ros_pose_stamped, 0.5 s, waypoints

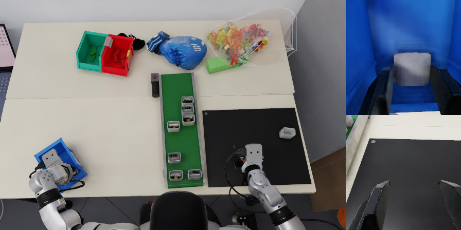R 294 -225 88, 87 9 -49, 10 -100 -1, 56. L 211 390 19, 18 13 -97, 60 -80 0, 37. Camera 30 8 1008, 39 1 -92, 0 -100 -1
right_pose: {position: {x: 0.2944, y: -0.2255, z: 0.0878}, orientation: {x: -0.861, y: -0.040, z: -0.506, w: 0.029}}
right_gripper: {position: 0.0556}
left_pose: {position: {x: 0.2110, y: 0.3904, z: 0.0193}, orientation: {x: -0.943, y: -0.312, z: -0.108, w: 0.034}}
left_gripper: {position: 0.0365}

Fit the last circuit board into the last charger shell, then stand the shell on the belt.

right_pose: {position: {x: 0.3175, y: -0.3633, z: 0.0772}, orientation: {x: -0.876, y: 0.098, z: -0.469, w: -0.053}}
right_gripper: {position: 0.0631}
left_pose: {position: {x: 0.2108, y: 0.3896, z: 0.0537}, orientation: {x: -0.925, y: -0.302, z: -0.220, w: 0.072}}
left_gripper: {position: 0.0219}
